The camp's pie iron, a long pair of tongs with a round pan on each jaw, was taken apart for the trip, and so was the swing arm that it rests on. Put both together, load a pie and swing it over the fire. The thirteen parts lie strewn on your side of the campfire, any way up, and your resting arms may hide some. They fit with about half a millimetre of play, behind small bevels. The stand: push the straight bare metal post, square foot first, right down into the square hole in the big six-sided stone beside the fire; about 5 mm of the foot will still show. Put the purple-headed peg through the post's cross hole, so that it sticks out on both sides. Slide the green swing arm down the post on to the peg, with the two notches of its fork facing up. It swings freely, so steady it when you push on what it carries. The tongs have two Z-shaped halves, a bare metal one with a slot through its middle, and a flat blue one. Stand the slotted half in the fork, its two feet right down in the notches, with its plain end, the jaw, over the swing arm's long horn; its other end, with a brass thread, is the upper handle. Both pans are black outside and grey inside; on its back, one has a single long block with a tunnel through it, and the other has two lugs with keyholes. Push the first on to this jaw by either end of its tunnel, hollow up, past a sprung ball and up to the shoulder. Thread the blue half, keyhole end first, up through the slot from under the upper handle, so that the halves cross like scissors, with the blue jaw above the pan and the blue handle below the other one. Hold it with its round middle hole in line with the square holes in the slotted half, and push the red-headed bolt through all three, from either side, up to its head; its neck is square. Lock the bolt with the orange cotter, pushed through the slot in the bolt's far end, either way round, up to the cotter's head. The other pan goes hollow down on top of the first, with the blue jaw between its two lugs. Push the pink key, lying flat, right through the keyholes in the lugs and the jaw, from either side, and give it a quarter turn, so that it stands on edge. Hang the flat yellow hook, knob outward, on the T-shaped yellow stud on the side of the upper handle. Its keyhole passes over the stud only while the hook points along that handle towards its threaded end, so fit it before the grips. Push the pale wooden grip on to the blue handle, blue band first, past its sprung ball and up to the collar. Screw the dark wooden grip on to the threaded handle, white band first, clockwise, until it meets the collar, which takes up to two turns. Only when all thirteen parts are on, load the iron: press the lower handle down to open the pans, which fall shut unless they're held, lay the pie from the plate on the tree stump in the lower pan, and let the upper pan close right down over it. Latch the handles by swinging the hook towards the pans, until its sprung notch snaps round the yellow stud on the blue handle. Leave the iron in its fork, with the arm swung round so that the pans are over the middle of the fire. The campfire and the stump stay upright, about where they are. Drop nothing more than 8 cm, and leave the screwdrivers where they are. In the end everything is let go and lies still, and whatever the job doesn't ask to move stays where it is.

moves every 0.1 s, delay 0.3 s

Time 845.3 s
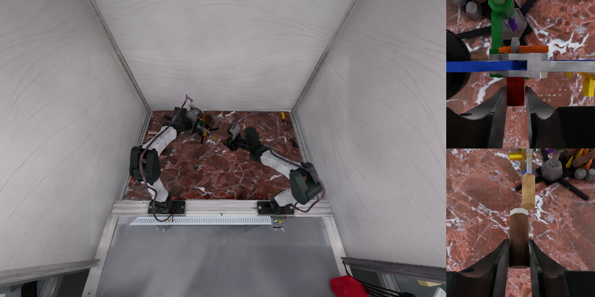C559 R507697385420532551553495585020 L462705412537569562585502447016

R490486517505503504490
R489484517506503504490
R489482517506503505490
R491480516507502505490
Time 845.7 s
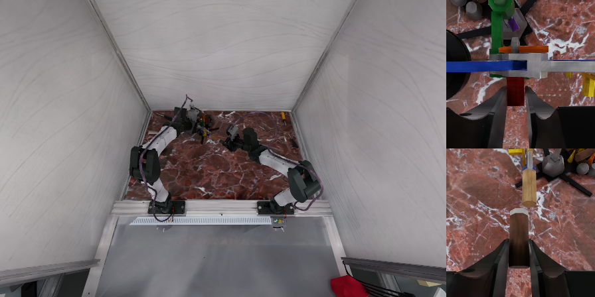C559 R506700385421535551553496584020 L462705412537569562585502447016

R493478517507503506490
R493477517508503506490
R493476517508503506490
R493477516508502505490
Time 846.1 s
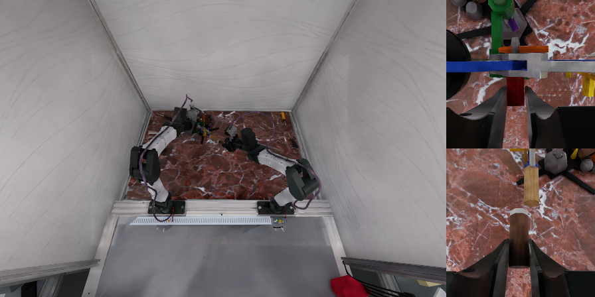C559 R505702385422536551553497585020 L462705412537569562585502447016

R494479514507502505490
R496483510506502504490
R498490506503501503490
R500497502
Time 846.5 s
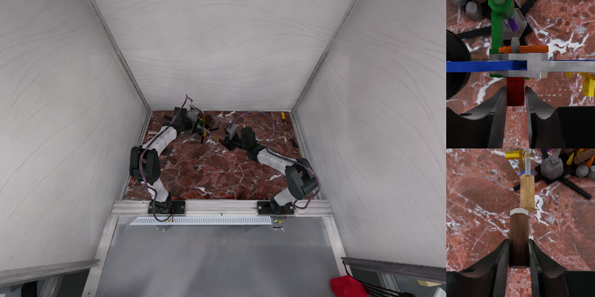C559 R504699388422533553554496584020 L462705412537569562585502447016

R500500501
hold
R501502499
hold
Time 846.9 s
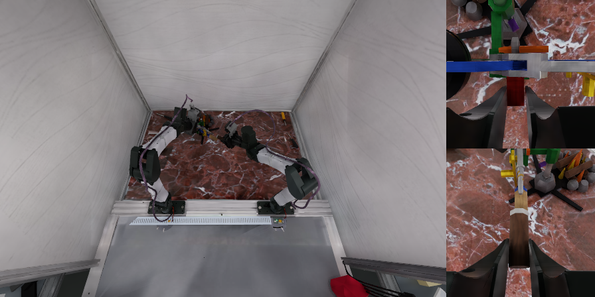C559 R503696390421528555556494583020 L462705412537569562585502447016

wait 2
R498501502
R496500504
R494500506
R495501504
R494503503
R493504503
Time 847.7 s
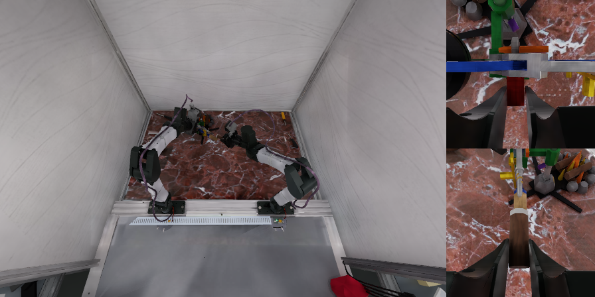C559 R502695391421528555556494583020 L462705412537569562585502447016

R492504504499499499490
R493504502
R495503499
R496502497
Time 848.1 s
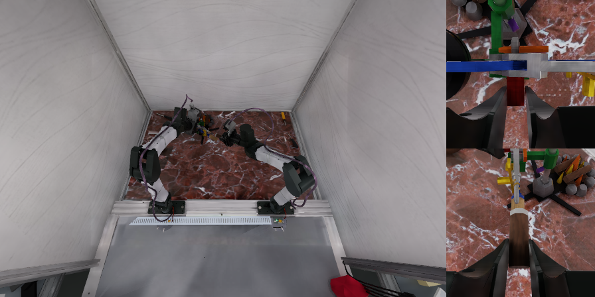C559 R501695393421528555556494583020 L462705412537569562585502447016

R497501497
R497501497
R497501497
R497501498
R498501499
hold
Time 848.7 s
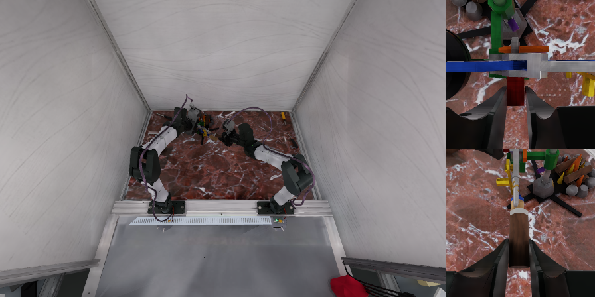C559 R500696393421528554555495583020 L462705412537569562585502447016

R501502500
R501503500
R501503500
R501502500
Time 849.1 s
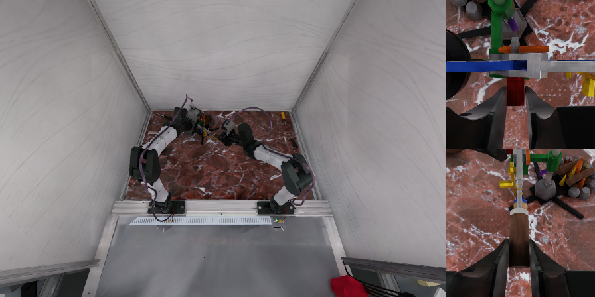C559 R500696393421528554555494583020 L462705412537569562585502447016

R501502500
hold
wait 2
R497499500500498501490
R494499500500497502490
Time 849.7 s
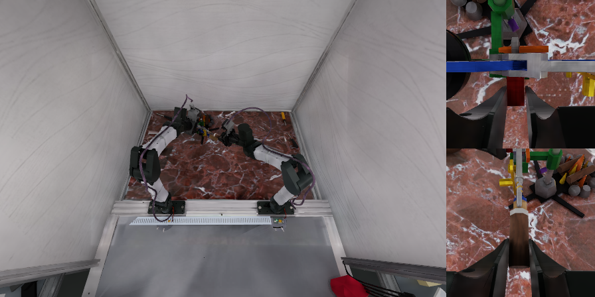C559 R500696393421529554555495583020 L462705412537569562585502447016

R493498501500497502490
R493496503
R493494505502500502490
R493493505502500502490
R493494504
R493494504
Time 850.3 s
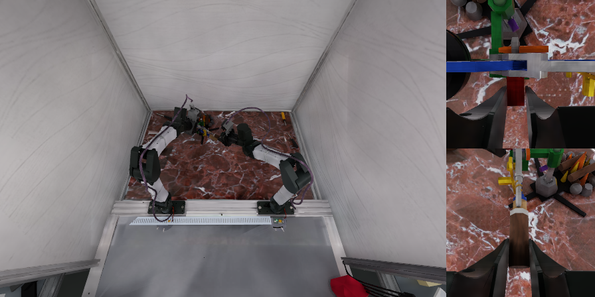C559 R499698394421530554555495584020 L462705412537569562585502447016

R495496502500500501490
R496499501499500500490
R496499501
R496498501
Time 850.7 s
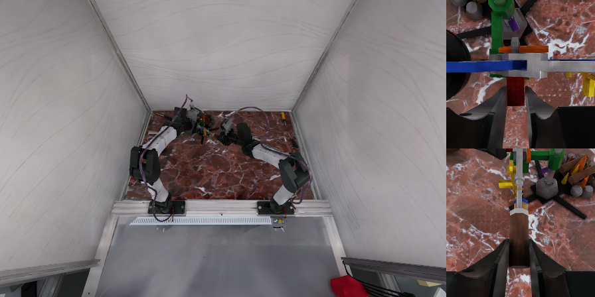C559 R498697394421530553554495584020 L462705412537569562585502447016

R496495501
R496492501501500502490
R496489501
R496486500503500503490
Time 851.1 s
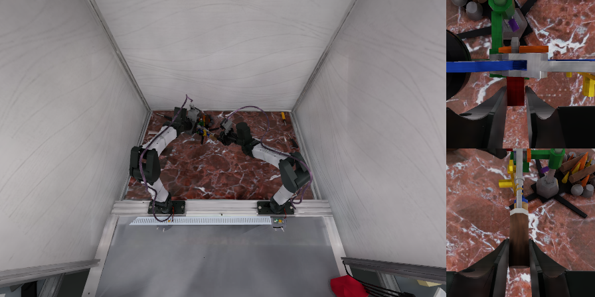C559 R498697394421531553554496584020 L462705412537569562585502447016

R496486500503500503490
R496489501502500503490
R495492501
R495495502501500502490
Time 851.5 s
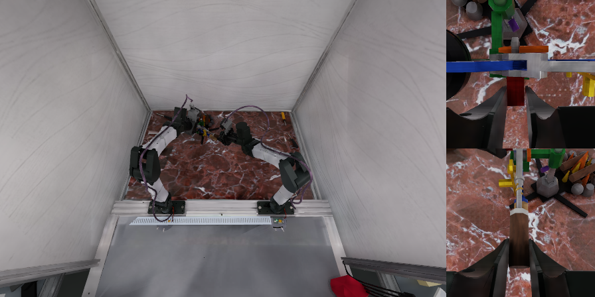C559 R498697394421532553554496584020 L462705412537569562585502447016

R495497502
R493494504502500502490
R492492505503500503490
R491491506504500504490
R500500500500500500490
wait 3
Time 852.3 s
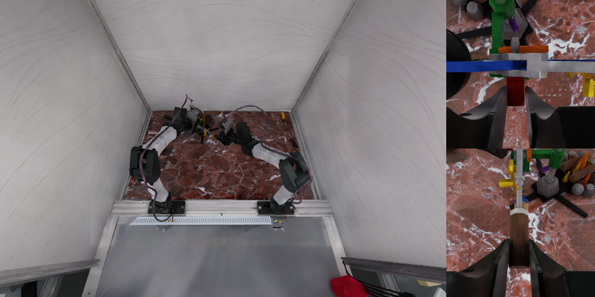C559 R498697394421532553554496584020 L462705412537569562585502447016

R503500498
R505500497499499501490
R508501495
R508501495
R505498496501500501490
R501494496503500502490
R501493496503500502490
R503493498503501502490
R503493497503500502490
R503493497503500502490
R503494497503500502490
R503494497503500502490
R502493497502500502490
R501490499503500502490
R500490500502500502490
R500495500
R500501500
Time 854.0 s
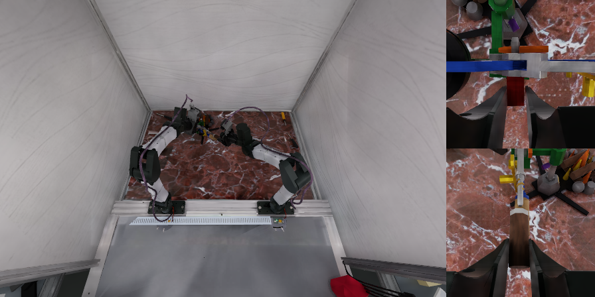C559 R499698393421531553555496584020 L462705412537569562585502447016

R501504500
R501504500
R501504500
R501505500
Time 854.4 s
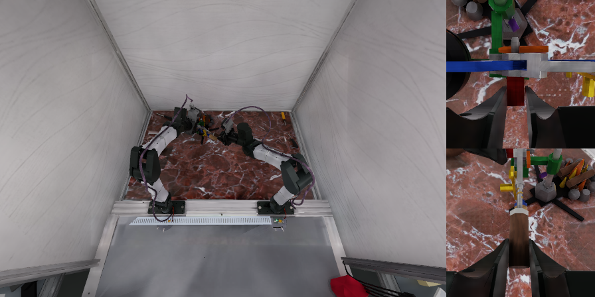C559 R498695393421528554555495584020 L462705412537569562585502447016

R501504500
R501504500
R501504500
R501504500
R500504500
R500504500
R500504500
R500504500
R500504500
R500503500
R500503500
R500503500
R500502500
hold
R498501503
R497500505
R495498507501500501490
R494492509
R493488509503500503490
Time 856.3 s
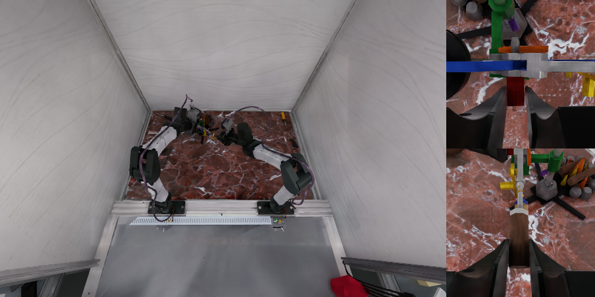C559 R498697393421530553555496584020 L462705412537569562585502447016

R492484509504500503490
R491483509504500503490
R490482510505500503490
R490481511505500503490
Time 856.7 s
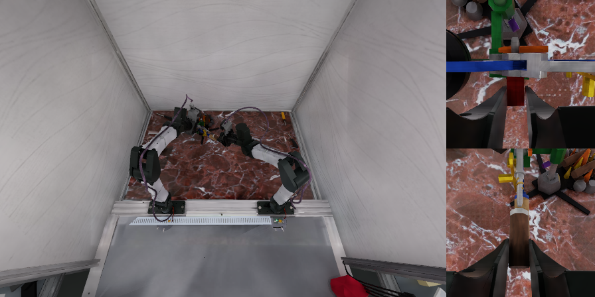C559 R498700394421532553555497584020 L462705412537569562585502447016

R489482510505500503490
R488482510505500503490
R487483509504500503490
R489484505504500503490
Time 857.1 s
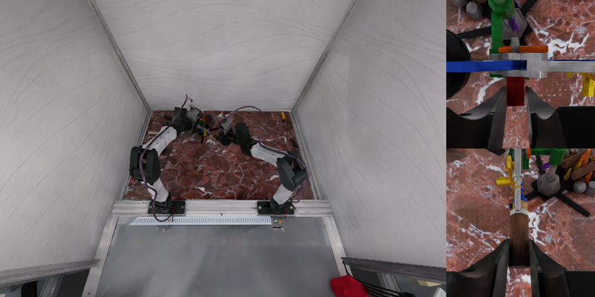C559 R497700395421532553555497584020 L462705412537569562585502447016

R492486501504500503490
R495487498504500502490
R496488497503500502490
R496488498504500502490
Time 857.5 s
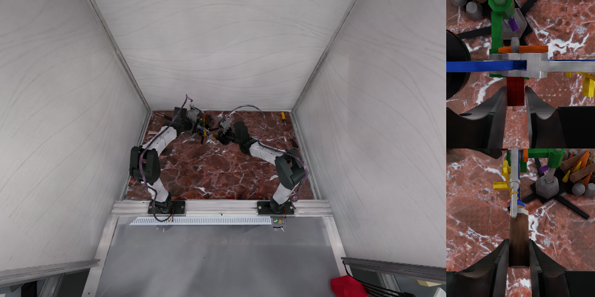C559 R496700397422532553555497583020 L462705412537569562585502447016

R496488497503499502490
R496488497504499502490
R496487498504499502490
R496487498504499502490
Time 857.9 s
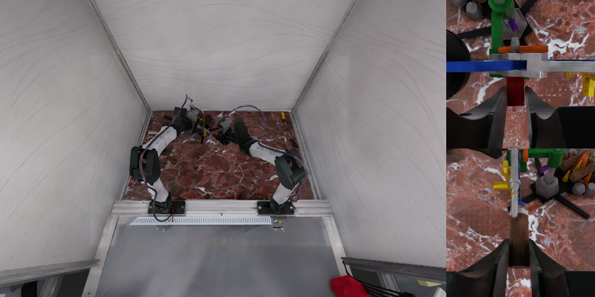C559 R496700397422532553556497583020 L462705412537569562585502447016

R496487498504499502490
R496487498504499502490
R497487498504499502490
R499488500503500502490
R500490501503500502490
R500490501503500502490
R500491501502500502490
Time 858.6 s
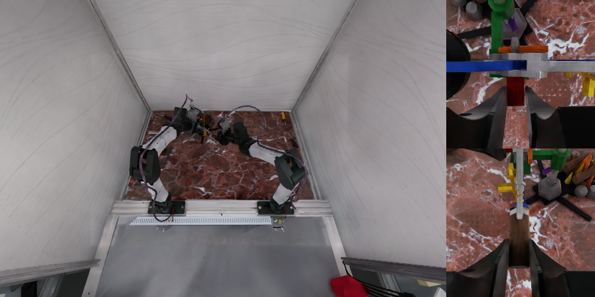C559 R495700396421532553555497584020 L462705412537569562585502447016

R499491502
R499491502
R499491502
R499491502
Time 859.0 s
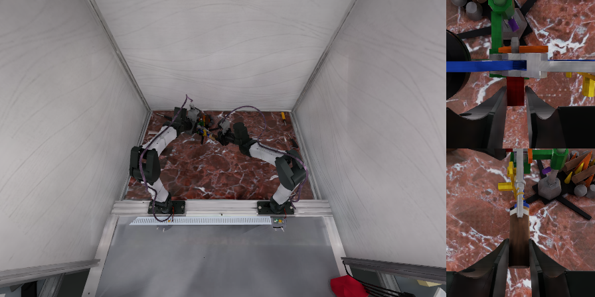C559 R495700396421532553555497583020 L462705412537569562585502447016

R499492502
R499492502
R499492502
R499492502
R499492502
R499492502
R499493502
R499493502
R503498500503499501490
R508503499504497501490
R513506494503497500490
R516509488500496498490
R517507487499497498490
R516505486499497497490
R516507486498498497490
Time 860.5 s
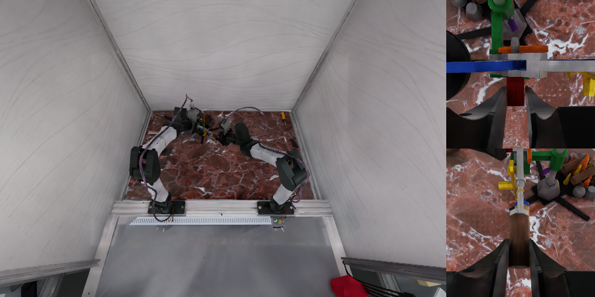C559 R497699395421530553555496584020 L462705412537569562585502447016

R518524485494499493490
R516543488489499491490
R513551492487500489490
R506553497487500489490
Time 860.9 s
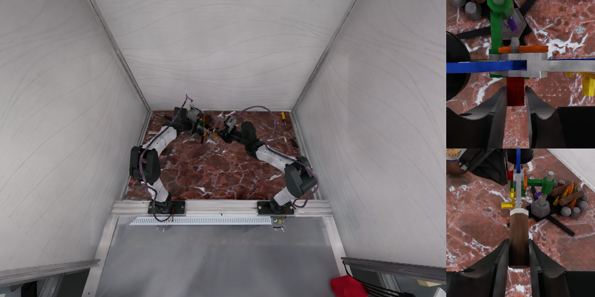C559 R500684393418517554554491584020 L462705411537569562585502447016

R502552499487501489490
R499550501488501489490
R498549503488501489490
R498548505488501489490
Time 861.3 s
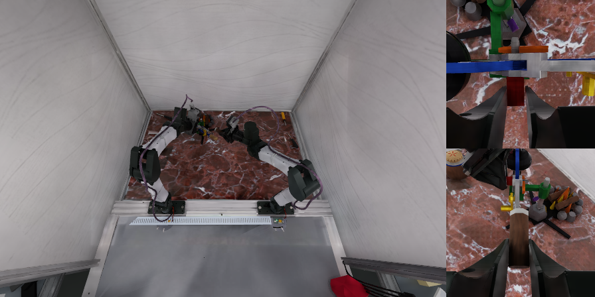C559 R501682392417515555554490584020 L462705411537569562585502447016

R497553504486502489490
R496560502484502489490
R497564500483502489490
R496562499483501489490
R497558498484501489490
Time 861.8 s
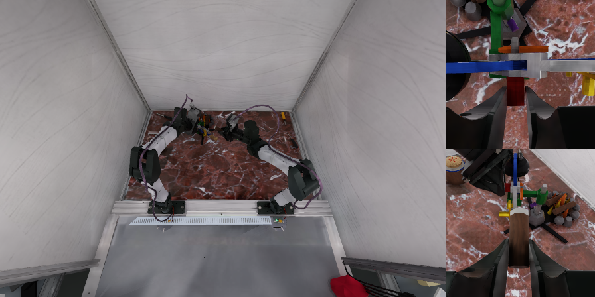C559 R501680393417513555554489583020 L462705411537569562585502447016

R498556498485501489490
R499556498485501489490
R499556498485501489490
R500556499485502489490
